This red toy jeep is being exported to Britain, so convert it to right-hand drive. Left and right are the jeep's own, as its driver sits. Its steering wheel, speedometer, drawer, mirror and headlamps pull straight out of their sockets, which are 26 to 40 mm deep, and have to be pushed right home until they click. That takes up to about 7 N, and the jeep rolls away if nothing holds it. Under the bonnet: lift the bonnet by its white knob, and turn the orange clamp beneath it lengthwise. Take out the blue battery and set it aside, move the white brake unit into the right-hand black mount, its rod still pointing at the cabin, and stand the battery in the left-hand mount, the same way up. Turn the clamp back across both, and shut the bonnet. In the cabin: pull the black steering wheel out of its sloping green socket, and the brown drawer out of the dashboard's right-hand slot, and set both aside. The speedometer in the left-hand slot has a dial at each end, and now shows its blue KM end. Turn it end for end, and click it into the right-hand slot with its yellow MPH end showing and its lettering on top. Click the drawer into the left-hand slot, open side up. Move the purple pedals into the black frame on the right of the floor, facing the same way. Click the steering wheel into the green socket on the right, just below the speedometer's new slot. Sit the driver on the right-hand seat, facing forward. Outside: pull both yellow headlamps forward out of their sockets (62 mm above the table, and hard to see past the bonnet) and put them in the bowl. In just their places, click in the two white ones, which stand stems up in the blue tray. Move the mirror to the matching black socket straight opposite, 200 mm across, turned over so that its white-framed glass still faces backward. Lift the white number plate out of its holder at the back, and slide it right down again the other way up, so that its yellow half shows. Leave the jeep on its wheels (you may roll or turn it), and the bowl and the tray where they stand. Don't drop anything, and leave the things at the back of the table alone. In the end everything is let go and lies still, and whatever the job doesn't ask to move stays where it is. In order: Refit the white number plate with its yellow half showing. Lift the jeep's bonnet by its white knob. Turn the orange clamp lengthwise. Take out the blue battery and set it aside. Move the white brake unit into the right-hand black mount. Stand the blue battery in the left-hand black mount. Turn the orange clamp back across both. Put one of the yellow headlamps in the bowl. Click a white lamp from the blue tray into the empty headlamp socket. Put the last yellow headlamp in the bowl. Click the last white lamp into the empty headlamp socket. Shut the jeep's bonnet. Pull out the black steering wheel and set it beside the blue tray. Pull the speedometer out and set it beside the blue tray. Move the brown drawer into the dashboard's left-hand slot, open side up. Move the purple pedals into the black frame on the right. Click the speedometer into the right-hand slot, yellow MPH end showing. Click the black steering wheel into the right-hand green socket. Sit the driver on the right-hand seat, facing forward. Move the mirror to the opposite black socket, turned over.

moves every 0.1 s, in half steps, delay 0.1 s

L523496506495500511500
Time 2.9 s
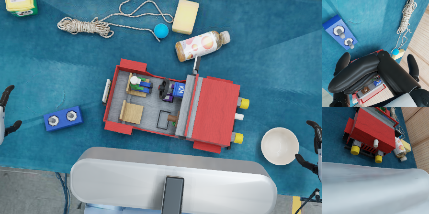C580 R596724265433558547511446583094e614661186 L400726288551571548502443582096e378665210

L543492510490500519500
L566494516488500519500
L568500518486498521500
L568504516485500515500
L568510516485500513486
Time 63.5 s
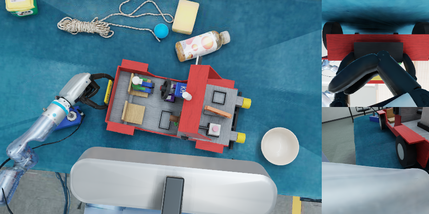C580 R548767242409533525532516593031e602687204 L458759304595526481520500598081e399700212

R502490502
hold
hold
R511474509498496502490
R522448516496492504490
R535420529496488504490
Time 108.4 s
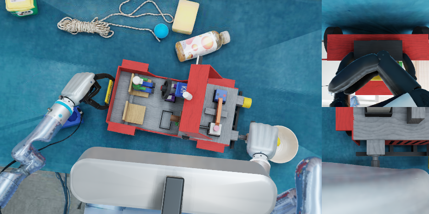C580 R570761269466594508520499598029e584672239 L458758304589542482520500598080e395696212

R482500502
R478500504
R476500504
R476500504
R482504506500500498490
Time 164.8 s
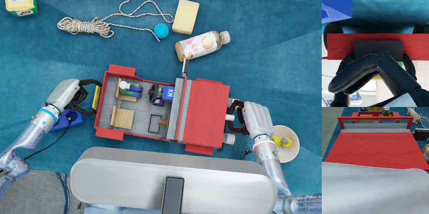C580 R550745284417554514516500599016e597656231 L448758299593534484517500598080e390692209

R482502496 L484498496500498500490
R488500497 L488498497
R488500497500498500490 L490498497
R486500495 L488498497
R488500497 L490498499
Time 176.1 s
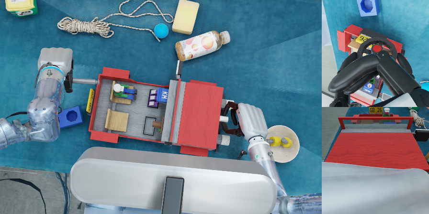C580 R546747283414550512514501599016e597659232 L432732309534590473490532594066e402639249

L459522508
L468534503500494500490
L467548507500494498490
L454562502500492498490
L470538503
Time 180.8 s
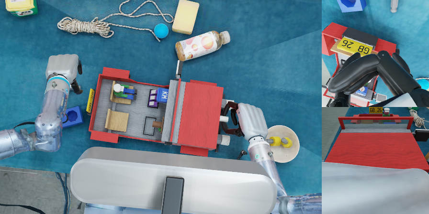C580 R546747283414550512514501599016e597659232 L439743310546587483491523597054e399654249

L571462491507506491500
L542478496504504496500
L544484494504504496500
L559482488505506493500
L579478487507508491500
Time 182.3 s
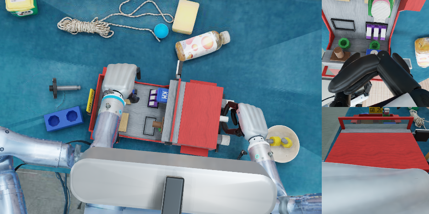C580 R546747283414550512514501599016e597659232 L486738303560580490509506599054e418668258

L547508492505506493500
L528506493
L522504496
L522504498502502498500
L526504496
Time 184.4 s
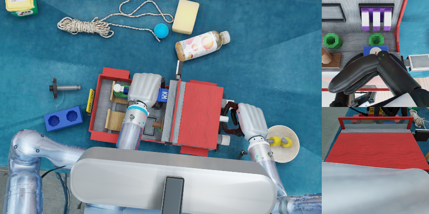C580 R546747283414550512514500599016e597659232 L500747300564577491514500599040e429680257

L502500500500500500465
L502500500500500498465
L494500501
L488500501
L482500502
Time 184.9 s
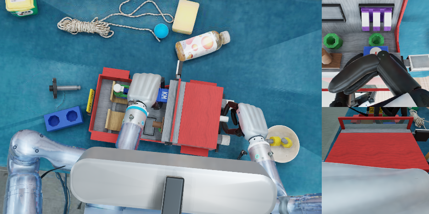C580 R546747283414550512514500599016e597659232 L499747300564576491515500599040e427679257

L478500504
L472500505
L468500505
L470500505
L482500502
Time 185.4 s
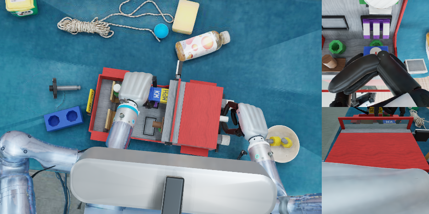C580 R546747283414550512514500599016e597659232 L493747301564576491515500599040e422678256

L486500501
L486500501
L486500501
L486498501
L486498501
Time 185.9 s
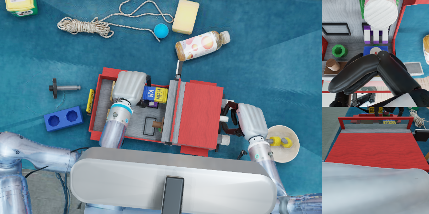C580 R546747283414550512514500599016e597659232 L489748302564576491514500599040e418677255

L486500501
L494500501
hold
hold
hold
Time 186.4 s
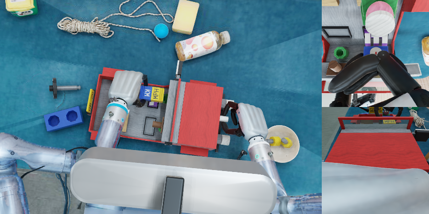C580 R546747283414550512514500599016e597659232 L487748302564576491514500599040e417676255

L493488493496490498490
L485478485494478497490
L476466482494468497490
L474464476492464497490
L472460475489462495490
L472460475489462495490
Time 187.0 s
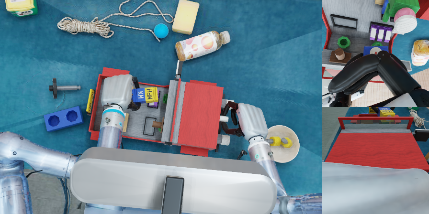C580 R546747283414550512514500599016e597659232 L482741298567574502491506599040e420678255

L472460477489462495490
L472462475489462495490
L470462475491462495490
L471464473491462495490
L469470471489462495490
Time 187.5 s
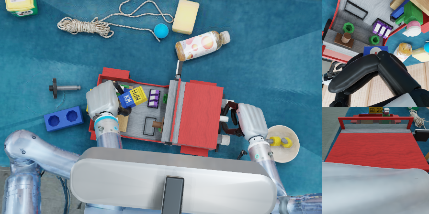C580 R546747283414550512514500599016e597659232 L473730291567571521455516588040e429676258

L467478469490462497490
L453486470490464503490e533406527
L455498468492464501490
L457508466492464501490
L456512464492464501490e514476505
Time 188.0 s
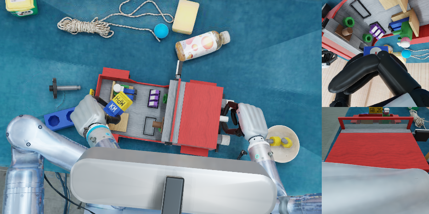C580 R546747283414550512514500599016e597659232 L465727284561570537431524568040e436662263

L456512464492464501490e512480503
L461512466492462501490
L465512469494462503490
L467512471494462505490e514496501
L471512473495462507490e518490500
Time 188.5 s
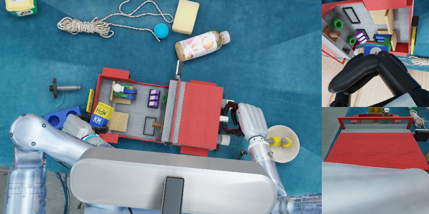C580 R546747283414550512514500599016e597659232 L454731275543573553410527536040e438660264

L474510476495462507490
L474510476495462507490
L474508476497462506490
L473510474495460507490e510484501
L473510474495460507490e508476503
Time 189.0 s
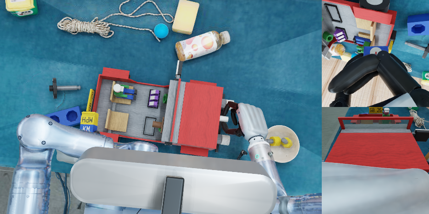C580 R546747283414550512514500599016e597659232 L448733269519577561403522501040e441661264

L472524475497462508490
L467542469497464510490
L469558467497472512490
L473564470497482512490e526526496
L475568474497488512490e533522493
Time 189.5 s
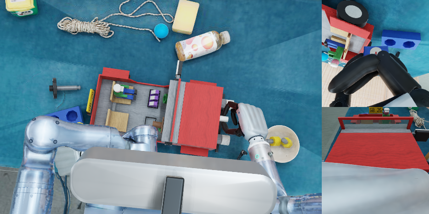C580 R546747283414550512514500599016e597659232 L440744262494578562404513474040e444665263

L485544485499492508490
L486544483499494508490
L480556480499494512490
L479568474497494512490
L484548481499496508490e527530485
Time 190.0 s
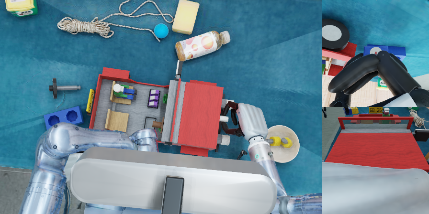C580 R546747283414550512514500599016e597659232 L436756258484578561405506468040e449672260

L489538487499496506490e525520488
L491536491499498506490
L493536491498498504490
L493530493500498504490
L493524493
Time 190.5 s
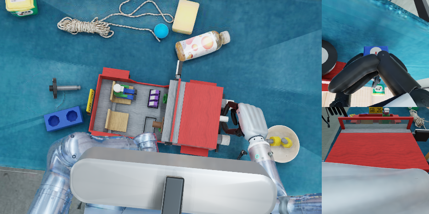C580 R546747283414550512514500599016e597659232 L433767255478577560406500465040e454680256

L495514494
L498512498
L498514500
L500516498
L500516498e515506493
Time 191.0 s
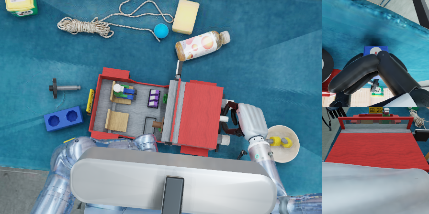C580 R546747283414550512514500599016e597659232 L433770255478577560406500465040e455683255

L500516498e515506491
L500510500
L500504498498500502518
L500500500498500502518
L500500498500500500516
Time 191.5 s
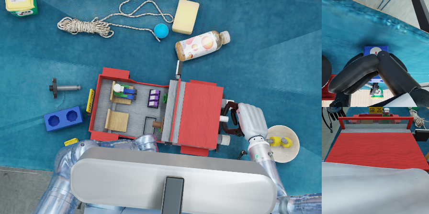C580 R546747283414550512514500599016e597659232 L433772255477577559406499465044e457684253

L500500498500500500506
hold
hold
hold
hold
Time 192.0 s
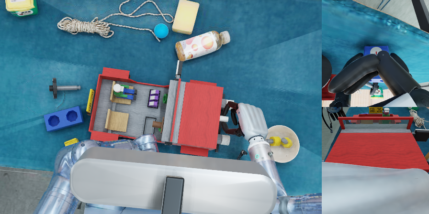C580 R546747283414550512514500599016e597659232 L433772254477577560406499465046e456682255

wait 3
L500476498
L502450496
L514430503501498488500
L527424510502496476500
L538428519503494468500
L544436520503492464500
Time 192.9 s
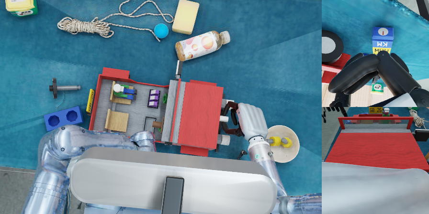C580 R546747283414550512514500599016e597659232 L438757255486579560408512463046e448669261

L550450521505490463482
L550462523505488465482
L554474523505488463491
L556480523505488463500
L556484523505488465500
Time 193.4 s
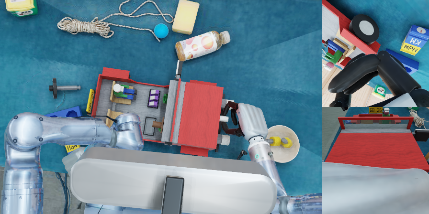C580 R546747283414550512514500599016e597659232 L450748260504579561419538456034e435656264

L556484523505488465500e451492493
L556482523507488465500e449498491
L556482523507488463500
L556484523505488463500
L556484523505486465500
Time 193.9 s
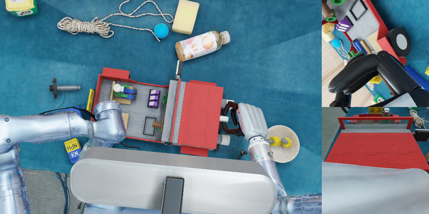C580 R546747283414550512514500599016e597659232 L464744265522572566440563451034e424654262

L556484523505486465500
L556482523505488465500
L556484523505488465500
L558486523505488463500
L552498519505490467500
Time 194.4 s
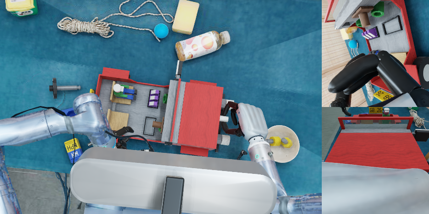C580 R546747283414550512514500599016e597659232 L479740271535561571467579448034e415656259

L542510516504494474500
L535512513504496480500
L523508512503496486500
L519508506501498490500
L515512507501498492500
